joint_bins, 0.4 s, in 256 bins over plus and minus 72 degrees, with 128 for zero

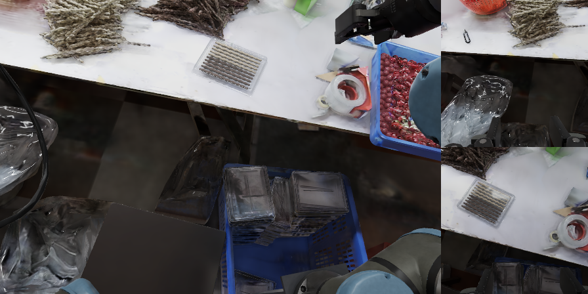R joints -72 -61 -114 -71 83 20, 417 -349 378, 45 -1 -89, -7 -100 -2, 70. L joints -63 -49 -128 -59 78 34, 393 291 349, 60 5 -80, -14 -98 -16, 52. Camera 72 -3 745, 42 -17 -89, -18 -98 10

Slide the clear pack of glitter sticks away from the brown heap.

129 106 128 143 127 140 203 81 101 102 206 161 124 153
